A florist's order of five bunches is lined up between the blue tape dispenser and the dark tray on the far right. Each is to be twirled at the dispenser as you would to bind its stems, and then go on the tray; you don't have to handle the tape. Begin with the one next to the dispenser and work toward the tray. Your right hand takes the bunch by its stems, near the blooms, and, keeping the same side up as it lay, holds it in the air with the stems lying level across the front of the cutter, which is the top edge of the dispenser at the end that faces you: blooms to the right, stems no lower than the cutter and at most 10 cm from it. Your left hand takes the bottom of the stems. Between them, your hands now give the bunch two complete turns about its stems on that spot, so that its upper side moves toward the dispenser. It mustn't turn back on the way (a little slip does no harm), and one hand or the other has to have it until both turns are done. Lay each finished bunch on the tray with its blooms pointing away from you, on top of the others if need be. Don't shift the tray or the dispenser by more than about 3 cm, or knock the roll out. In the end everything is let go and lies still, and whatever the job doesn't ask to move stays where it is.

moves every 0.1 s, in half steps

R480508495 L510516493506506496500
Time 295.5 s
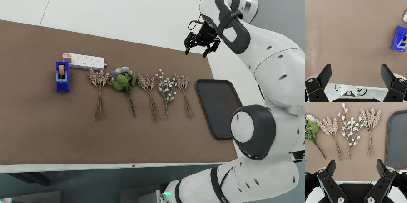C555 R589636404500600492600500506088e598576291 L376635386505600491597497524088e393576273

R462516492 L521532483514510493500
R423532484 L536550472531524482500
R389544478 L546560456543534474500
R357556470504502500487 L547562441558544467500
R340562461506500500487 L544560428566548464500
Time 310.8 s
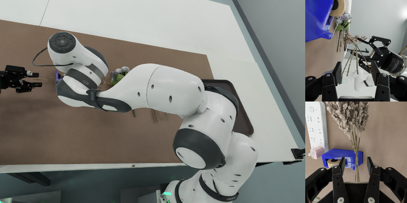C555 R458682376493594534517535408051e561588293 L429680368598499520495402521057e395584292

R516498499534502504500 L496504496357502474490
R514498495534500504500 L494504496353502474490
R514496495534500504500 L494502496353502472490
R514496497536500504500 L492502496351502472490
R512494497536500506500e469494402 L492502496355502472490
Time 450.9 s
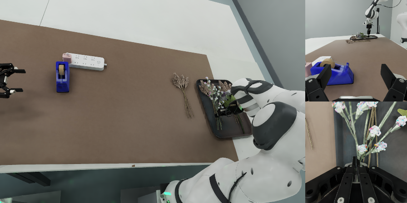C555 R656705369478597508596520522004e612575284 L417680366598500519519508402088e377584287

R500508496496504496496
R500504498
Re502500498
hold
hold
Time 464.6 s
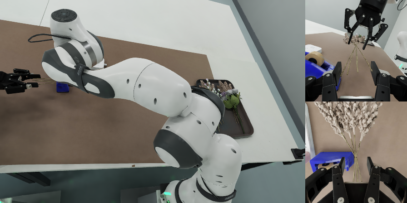C555 R458681374497600507516507402051e553594294 L428681368598500520518462409057e381584288

R504504502524500503500 L498500500355500472490
R512504505532500502500 L498500500351500470490
R514504503534498502500 L498500500351500470490
R516502501536498502500 L498500500349500470490
R518502501536498502500 L498500500349500472490
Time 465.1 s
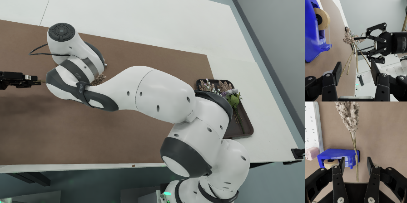C555 R457681374494597523516523404051e555590289 L428681368598499520506405469057e381584288

R518500503536500504500 L498500500353502472490
R516500503526500501500 L498500500391502480490
R516500503526498503500 L500500500391502480490
R514498507528498504500 L500500498381502477490
R512498509534498504500 L498500500363502474490
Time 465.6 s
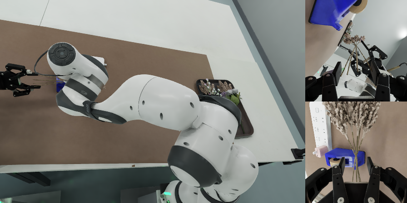C555 R458682375491590542515543411051e557587284 L428681368598499520488418555057e381583287

R512498505534498504500 L498500500357502472490
R510498501536498504500 L498500500353502472490
R508498500534498504500 L498500500351502470490
R508496502534498506500e470508418 L498500500349502470490
R506496502534496504500 L498498500349502470490
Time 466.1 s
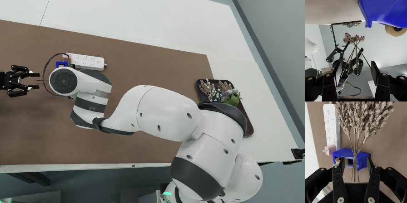C555 R459682375488580558514560421051e557586277 L428681368598500521479499598057e381583288

R502494508536496504500e433540376 L498498500349502470490
R492496508532498504500e430548386 L498498500350502468490
R483496511530498502500 L498496500350502468490
R481494517522498499500 L498496500350502468490
R485492521516500501500 L498496500354502468490
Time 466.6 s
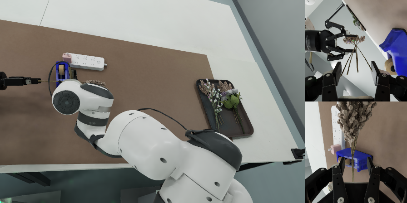C555 R460683373486571569514570430051e550590261 L428681368598501521487583555057e382583288

R489490519510500501500e466532464 L498494500393502476490
R489486517508500500500e470530464 L498494500391502474490
R487486511508496498500 L498494500381502473490
R488490507508496496500 L498494502364502468490
R490496505506496496500 L498494502356502468490
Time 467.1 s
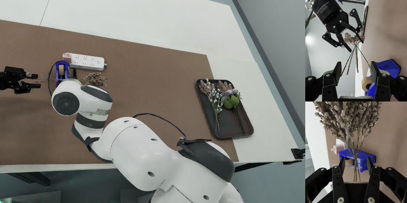C555 R459682375486569571513572432051e546594257 L428681368598501520503598479057e382583288

R494496506e479524473 L500494502373500471490
R496494506e481524473 L500496502391500474490
R498496504 L500496502429500482490
L498494502461500488490
L498494502480500493490
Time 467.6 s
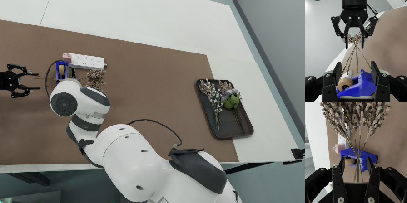C555 R459682376486568572515573434051e543597253 L428681368598501520512573433057e382583288

Re496506492 L498494502488500493490
Re498504492 L498494502492500496490
L500494502494500496490
L500496504
R502502496 L500498504
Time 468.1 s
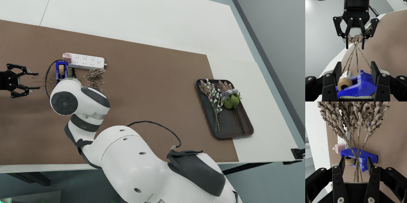C555 R459682376486568572514573433051e543598253 L428681368598500520514570430057e382583288

R502502496500500500460
R502502498500500500460
R504502498500500500460
R504502498500500500464
R504502500500500500479
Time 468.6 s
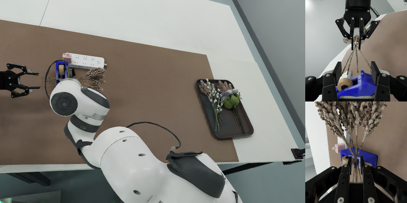C555 R458682376486568572514573433021e543598252 L428680368598500520514570430057e383583288

R504502500500500500479
R502502500500500500479
hold
hold
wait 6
L498502502500502500532
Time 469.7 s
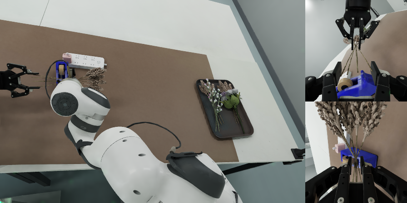C555 R459682376486568572514573433021e543598252 L428680368598500520514570430057e383584288

L498502500500502500532
L490502499500500500532
L480502493502500500521
R494494500e493510488 L467502486524502503507
R492492500e493512488 L457502480548502509500
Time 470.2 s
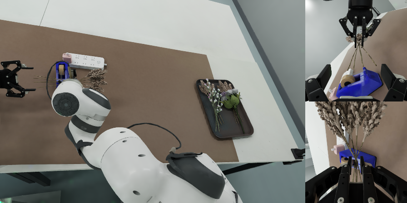C555 R460683376486569571514573433021e543598252 L425680369598500521515571431088e382584289

R494494500494500500490 L457502478587504517500
R494496502490500497490 L463504476617504524500
R496498502478500497490 L481504479637504528500
R496498502468500494490 L495504482645504530500
R492498500458500496490 L503502484647504530500
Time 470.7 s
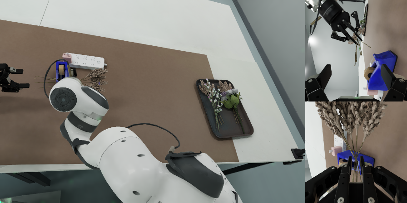C555 R461684376490573567516568428021e543598254 L418680368598500522500600503088e379585289

R488494495452498497490 L507502484648504532500
R486486493452498499490 L507502484650506532500
R484480491452498501490 L507502482650506532500
R485480487452498501490 L507500484650504532500
R485482487454498501490 L507500484650504532500
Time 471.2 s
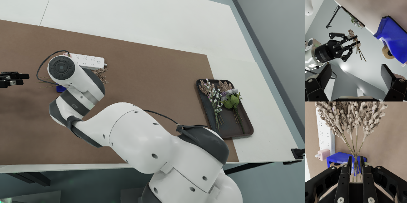C555 R461685376494587549518549415021e546594266 L418680368598500521483561577088e379585289

R487482489456498500490 L507502484650504532500
R486480491456498500490 L509502484650504532500
R488480491458498498490 L509502484650504532500
R488478493458498498490 L509502484650504534500
R488480497464498500490 L509504484646504532500
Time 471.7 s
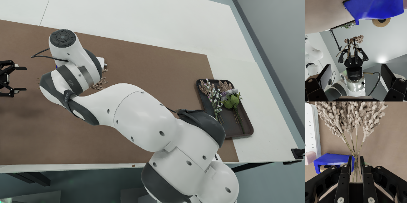C555 R461685374498598522519522404021e546594276 L418680368598499521480459589088e379585289

R486484503476498501490 L509504484607504526500
R486488507482498501490 L507504484609504526500
R486492505488500499490 L507504484619502529500
R486492503492500500490 L509506484636502532500
R488490505 L509506482644502534500
